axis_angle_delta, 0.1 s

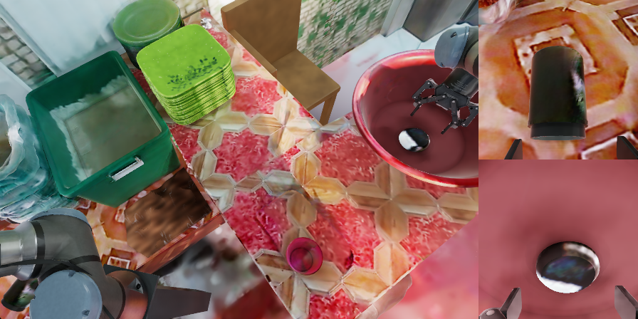R 608 -358 260, -37 26 -89, -57 -82 0, 87. L -111 811 111, 51 -18 -84, -33 -94 0, 87. Camera 87 8 964, 42 18 -89, 19 -98 -10

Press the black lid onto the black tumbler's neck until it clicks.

right position: -1.5 0.7 -3.0; rotation: 0.32 0.82 -0.48 0.1
left position: 2.4 -0.1 -2.8; rotation: 0.01 0.01 -1.00 0.4
